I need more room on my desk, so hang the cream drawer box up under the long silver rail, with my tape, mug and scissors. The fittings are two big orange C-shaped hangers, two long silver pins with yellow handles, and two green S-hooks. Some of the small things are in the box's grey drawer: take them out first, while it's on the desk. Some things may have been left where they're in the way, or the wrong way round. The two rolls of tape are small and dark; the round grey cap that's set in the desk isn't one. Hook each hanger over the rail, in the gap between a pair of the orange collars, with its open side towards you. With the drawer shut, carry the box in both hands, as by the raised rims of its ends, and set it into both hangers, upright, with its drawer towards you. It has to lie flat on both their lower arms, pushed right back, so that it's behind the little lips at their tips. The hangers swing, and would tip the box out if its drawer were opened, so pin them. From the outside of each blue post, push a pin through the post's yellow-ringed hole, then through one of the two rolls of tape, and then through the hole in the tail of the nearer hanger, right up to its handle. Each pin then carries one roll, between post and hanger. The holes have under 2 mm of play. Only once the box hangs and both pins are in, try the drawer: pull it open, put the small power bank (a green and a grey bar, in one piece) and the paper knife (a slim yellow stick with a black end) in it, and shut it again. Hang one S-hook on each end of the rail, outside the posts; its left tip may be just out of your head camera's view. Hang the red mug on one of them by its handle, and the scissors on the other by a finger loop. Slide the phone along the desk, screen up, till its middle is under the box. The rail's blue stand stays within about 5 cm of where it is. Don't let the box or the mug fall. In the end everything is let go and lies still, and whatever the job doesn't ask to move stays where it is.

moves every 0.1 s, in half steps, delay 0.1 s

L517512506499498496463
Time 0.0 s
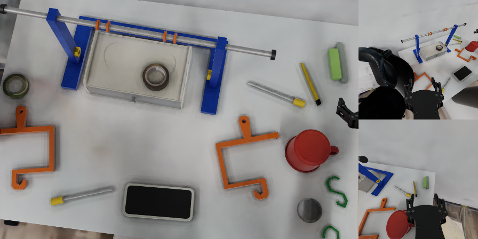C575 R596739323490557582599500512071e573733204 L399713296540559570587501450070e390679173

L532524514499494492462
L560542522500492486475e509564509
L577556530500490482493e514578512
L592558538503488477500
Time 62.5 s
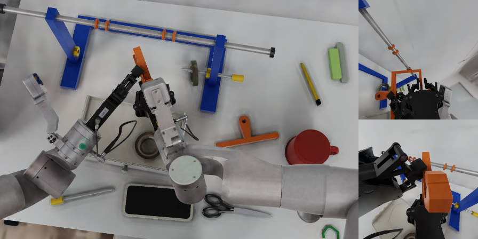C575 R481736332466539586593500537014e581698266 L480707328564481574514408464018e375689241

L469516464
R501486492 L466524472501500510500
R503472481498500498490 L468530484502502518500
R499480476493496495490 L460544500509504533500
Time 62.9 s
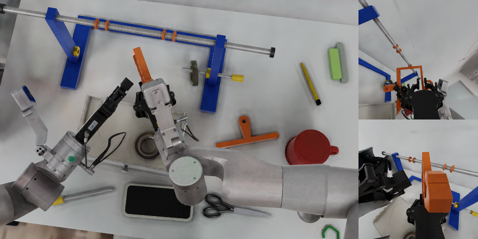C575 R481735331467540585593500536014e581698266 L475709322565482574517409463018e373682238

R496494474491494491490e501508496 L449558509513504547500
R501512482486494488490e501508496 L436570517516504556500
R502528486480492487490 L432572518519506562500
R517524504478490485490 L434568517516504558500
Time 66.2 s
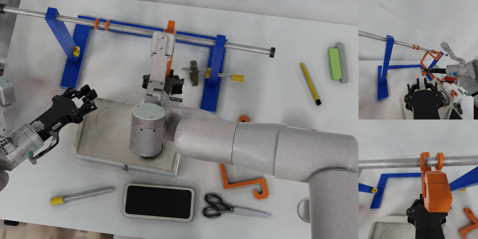C575 R492749343512571569599501483014e559682278 L452734326571518568567453443018e370668235

R508488527e497470506
R507488535
R505496522
R504500516
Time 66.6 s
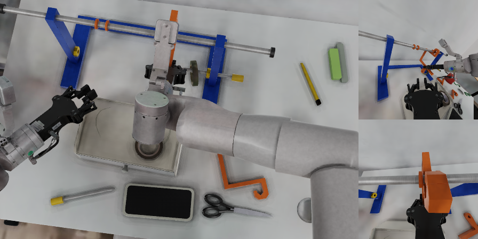C575 R493747348511571569598501483014e558678279 L452734326571518568567453443018e370668235

R502500518
R505500520
R502500514
R501504506
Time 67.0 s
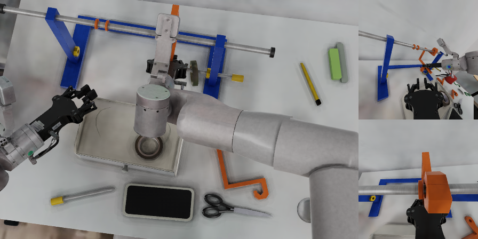C575 R494747351512571569599501483014e558678279 L452734326571518568567453443018e370668235

R500510502
R500514500
R500516498
R500514498
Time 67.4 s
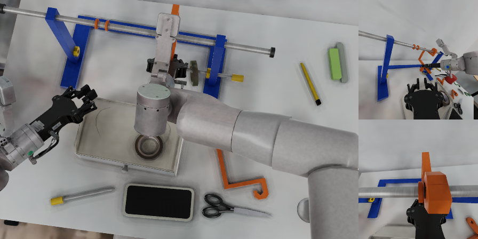C575 R494749352512571569598501483014e557679279 L452734326571518568567453443018e370668235

R500508500
hold
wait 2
R500502500500500500514
R500502500500500500514
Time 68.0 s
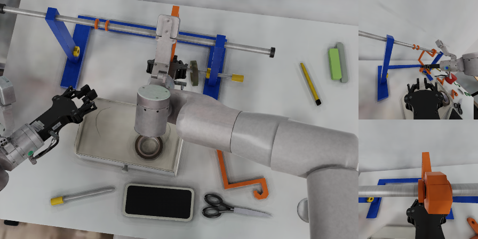C575 R494750352512571569598501483015e557679279 L452734326571518568567453443018e370668235

R500502498500500500511
hold
hold
hold
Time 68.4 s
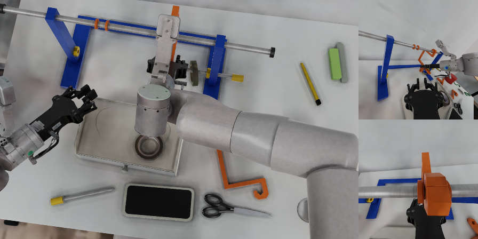C575 R494750352512571570598501482026e557679279 L452734326571518568567453443018e370668235

hold
R499494492
R496486486
R498482486
R498482488
R497472478
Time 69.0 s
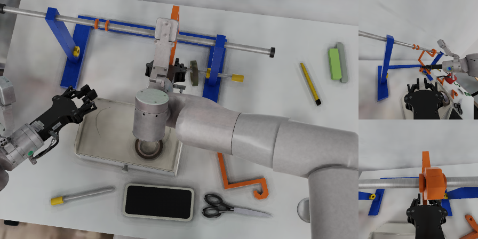C575 R494748349512571569599501483026e558678279 L452734326571518568567453443018e370668235

R496462468
R493454463500484502500
R495454462500470500500e555452501
R494458454500458498500e564448497
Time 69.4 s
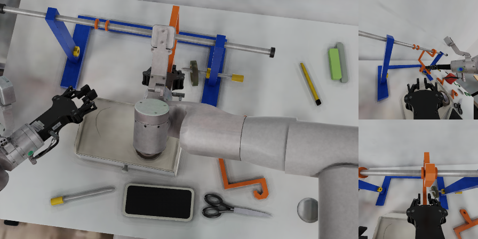C575 R492741342506572570600501490026e563674279 L452734326571518568567453443018e370668235

R486462445502450498500
R474474427500446498500
R464482414499442496500
R452490404499438496500
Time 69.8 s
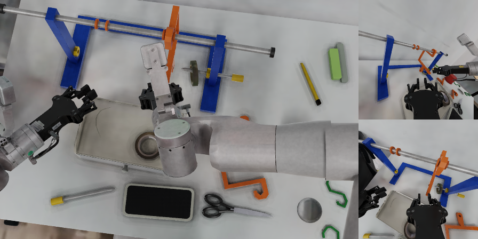C575 R486736328480572567596500528026e574666278 L452734326571518568567453443018e370668235

R450496400499438496500
R446508398497440496500
R442514399497440496500
R440526401499438496500e496516501
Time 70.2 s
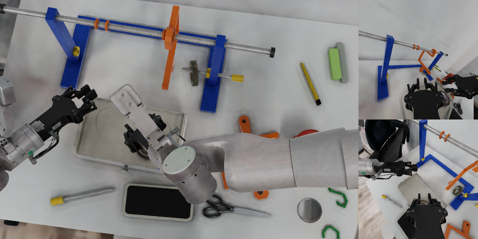C575 R474736307454573550573499568026e578662276 L452734326571518568567453443018e370668235

R436532404499438496500e485526506
R437548406495440497500
R438556416495440497500
R448564432497444494500
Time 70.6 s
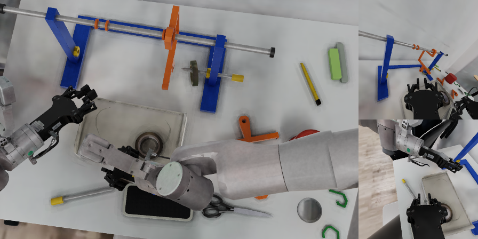C575 R460743287438574524534498594026e574665278 L452734326571518568567453443018e370668235

R454566446499446496500e451534509
R465568466497454496500e458542506
R473570480495464497500
R481558495500474498500
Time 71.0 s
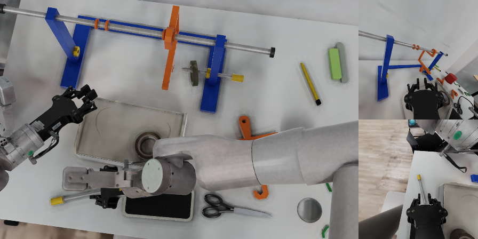C575 R451757276435576498496499600026e565670279 L452734326571518568567453443018e370668235

R488546500500482498500
R494524503500492498500e494528497
R498508502e505524495
hold
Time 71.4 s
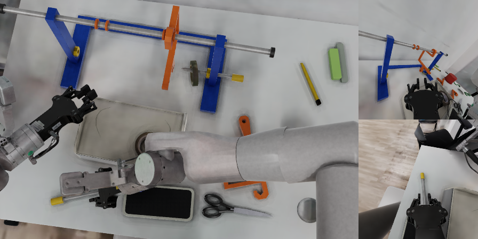C575 R449764275437577491484499599026e560674280 L452734326571518568567453443018e370668235

hold
hold
R501500504
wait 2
R493510505500492500500
R487520508500484500500
R483528506500488500500
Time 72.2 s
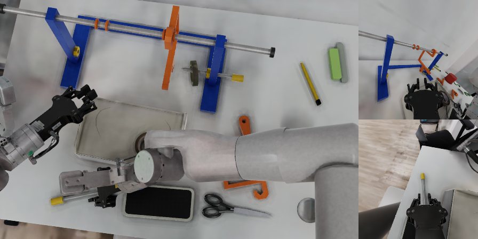C575 R448765276437577488481500598026e559676279 L452734326571518568567453443018e370668235

R482532500e486546490
R487526496e498552488
R489518491
R494514497
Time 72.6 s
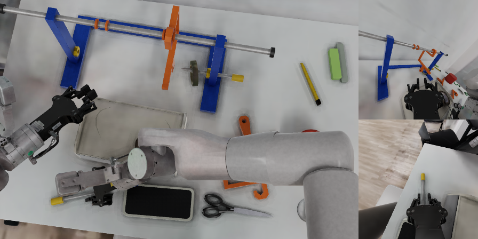C575 R445770276438577486477499597026e556682278 L452734326571518568567453443018e370668235

R494510499
R495510497500500500486e503528492
R498508498500500500486e509532489
R497504496496502501479
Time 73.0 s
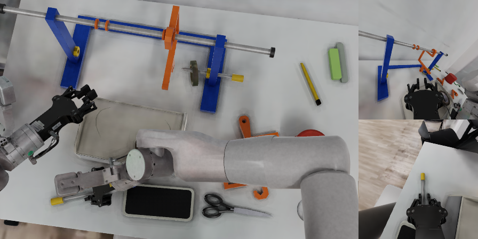C575 R444773276438577486477499597018e556686277 L452734326571518568567453443018e370668235

R500502500498502500486
R500500502500500500494
R500500502500500500494
R500500500500500500494
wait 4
R500478502
R500454502
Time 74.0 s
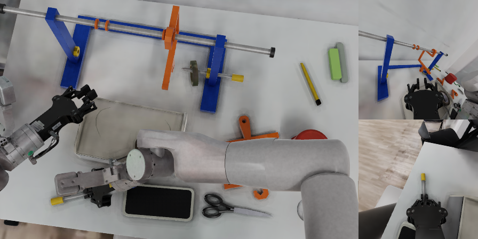C575 R444772276438577485477500597007e557687276 L452734326571518568567453443018e370668235

R507436505501502504494 L484500502506500511517
R515434508499504504494e546496498 L466500505513498524517
R539432519495512509494e573504488 L454498506522494539511
R552426523490518514494 L452498505527494549500
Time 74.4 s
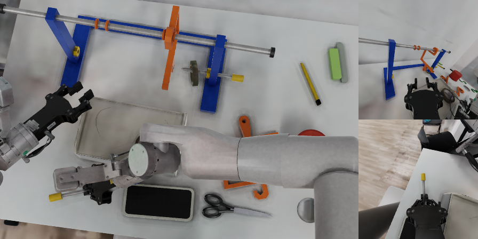C575 R447760277436575486480500598007e564684276 L448734327567522571573466441033e370665234

R574426538488522512494 L462496501527494551500
R580418554486524512494 L470498500527494551500
R584422565481528511494e597492460 L482498499525496549500
R584426569481528511494e587496458 L484498498525494549500
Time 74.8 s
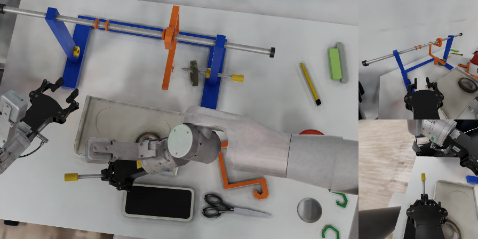C575 R461745285427568489495510599007e583682272 L440733329553530579581510442034e371657232

R581432572475532511494 L492496499527494551500
R581438578473534512494 L499498496527496551500
R568452581473536510494 L509496495527496549500
R556466581471538508494 L513498494527494549500
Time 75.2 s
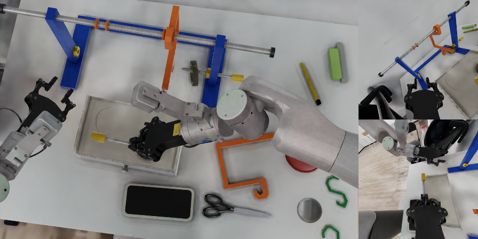C575 R476731299420560494515529594007e596681264 L437733329537530588571552453034e371658233

R532480572473534508494e508526485 L522496495527496547500
R519492568475532508494e495532493 L527498494527496547500
R495502553476526505494 L533498493527494549500
R480510547482522500494 L539500491525494547500
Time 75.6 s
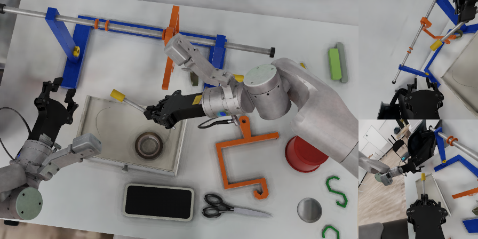C575 R482727314417556503535548580007e598684262 L439731329522522595545584470034e371669235

R461514538488514498494 L547500489525496547500
R452520531491510495494 L551502489527496547500e527622494
R450518521493506495494 L555504488524494543500e538622495
R455514512497502494494 L553512487519492538500
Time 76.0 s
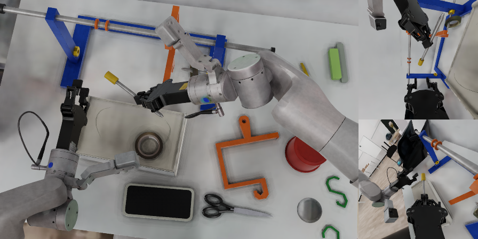C575 R476731322419558508545553571007e590687266 L449729327513507599509599492034e374690237

R475508508 L551508491514496528500
R490500499 L544502496511498521500
L524500499505500509500
L501512496
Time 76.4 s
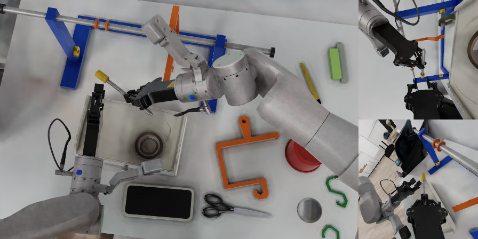C575 R471732323420560508547553571007e586688269 L458729326510498599490599503034e381705238

L500504498
hold
hold
hold
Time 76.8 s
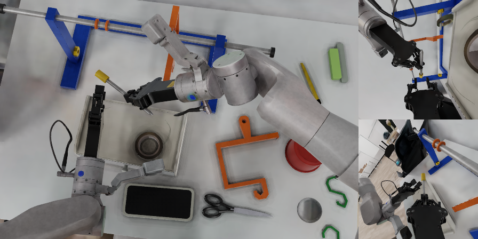C575 R471732323420560508547553571007e586688269 L458730325509499600489599502034e382706237

L504502516
L508500529502500500500
L509496535
L507498533e512518498
L504498526e511518490
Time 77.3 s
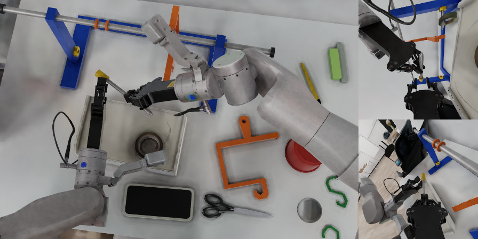C575 R472732323420560508547553571007e586688269 L459730331509498600489599503034e384708238

L498502516
L500502512
L502500512
L501498508502500500466
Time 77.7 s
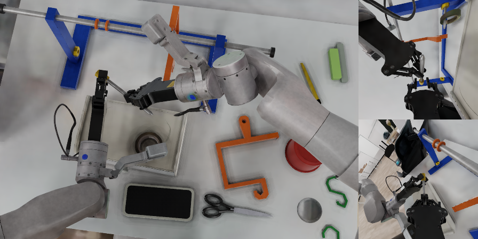C575 R472732323420560508547553571007e586688269 L459730334509498600489599503034e385710238

L503498504502500500466e505508491
L502498502500500500480e503508492
L500500500500500500485
L500500500500500500485
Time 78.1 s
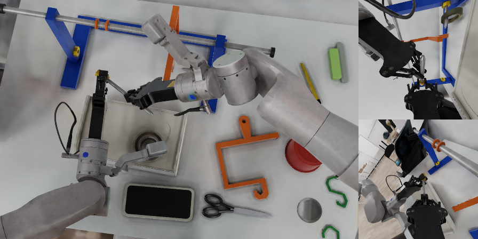C575 R472732323421560508547553571007e586688269 L459730335509497600489599504017e386711237

L502500500500500500485
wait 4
R498500500498500500514
R498500500498500500509
R498500500500500500506
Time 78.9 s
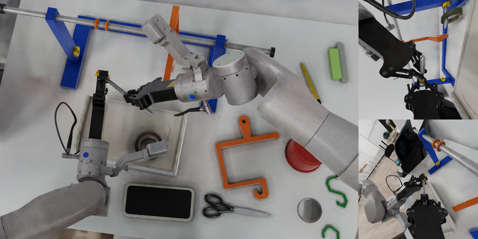C575 R471732323420560507547553570012e586688269 L459730335509497600489599503017e386711237

hold
R503500504
R503500504
R510494503
R518488501
R523484503
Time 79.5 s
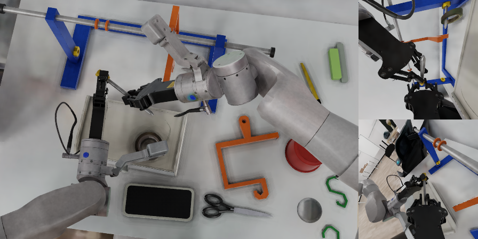C575 R472732322420560507547554570016e586687269 L460730335509497600489599504017e386712237

R521484503 Le503510481
R529478502 L479508491496496501490e496502468
R536472501 L455520478488490500490
R536480497506500497540 L424528476480482503490
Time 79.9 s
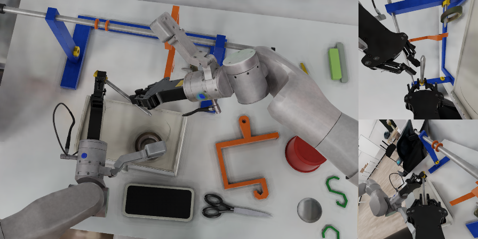C575 R477728322420560506546554570016e590686267 L457731334507499600489599501017e385712234

R529492492507500495540 L403534481476474505490
R519514477514498488540 L386538496473470508490e478472471
R511530466522496483524 L380542508469470508490e485482468
R508550440529494476512 L376538525471468508490
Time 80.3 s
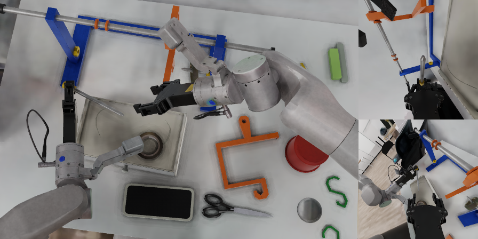C575 R481728319424564511549544575063e595684264 L437739332488519598487597480017e381706229

R512564426536492469500 L382538538473468506490
R509562420534490471500 L392528553477470507490
R508554428531492474500 L402522564479474507490
R506542445522494481500 L426516563484478504490
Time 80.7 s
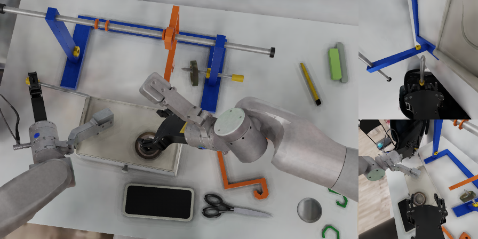C575 R484740306439574526551512585070e598686261 L414748339467538586490589456017e380705232

R502532455514494486500 L443510558488482504490e521524535
R503518479509498493500 L468518545490484503490e534540530
R499506490 L478530531492480501490
L485530526496486499490
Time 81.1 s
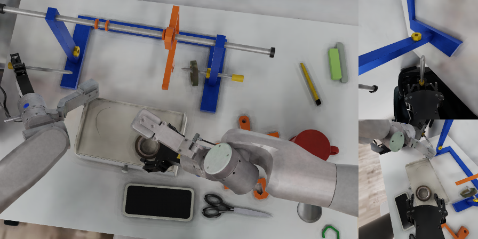C575 R484745299444577532549500587070e598689260 L403753349454545577494584447017e385709239

L484520528500490500490
L477516525502494500490e531540492
L477514525504498499490e534544481
L474522518504496497490
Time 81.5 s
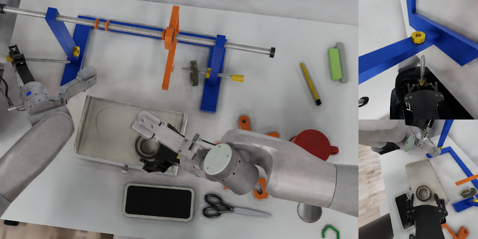C575 R484745299444576532549500587070e598689260 L400756356450544575496585447017e390715242

L477518523
L484514528506502497490
L487508534510506499490e527526490
L490508532514510498490e528530482
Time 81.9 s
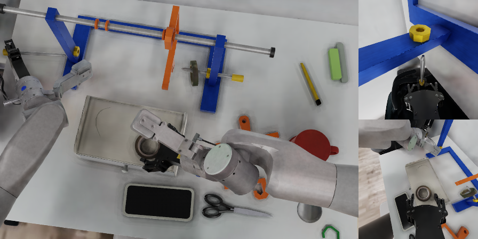C575 R484745299444576532549500587070e598689260 L396759362452541577496587451017e395720241

L496510527518512496490
L495508525518510496490
L495508525516510498490
L496506513510506499490
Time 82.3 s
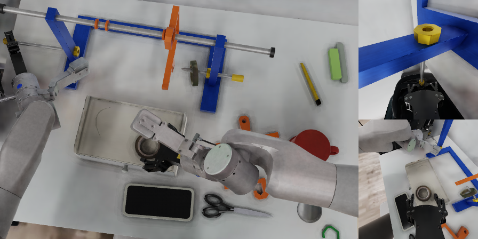C575 R484745299444576532549500587070e598689260 L396759369460531586493593463017e399724238

L494506501
hold
hold
hold
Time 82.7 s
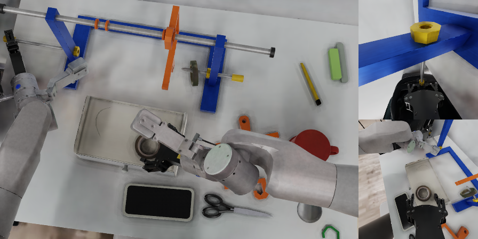C575 R484745299444576532549500587070e598689260 L396760370462529588493594466017e400725237

hold
L504500497498498500490
L509502495496498501490
L514498496496500503490
L512496498
L506496499498500502490
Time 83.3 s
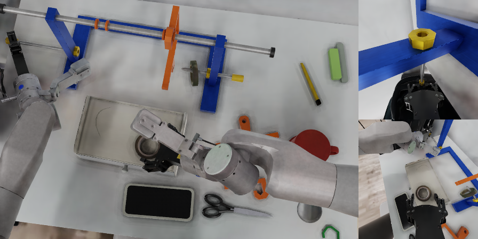C575 R484745299444576532549500587070e598689260 L397760369461531587493593464017e400725238

L504498499
L506496499496500501490
L508498499
L508494501498500502490
